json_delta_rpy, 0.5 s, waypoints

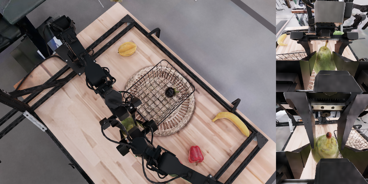R -70 -2 202, 11 85 -52, 99 -11 3, 71. L -71 -9 233, -12 -80 -59, -99 15 0, 43. Camera -141 -138 1179, 20 21 -96, 72 -70 -1

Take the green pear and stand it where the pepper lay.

{"right": {"position": {"x": 0.3, "y": -4.7, "z": 2.3}, "grip": 1.00}, "left": {"position": {"x": 0.0, "y": -0.6, "z": -0.3}, "grip": 0.00}}
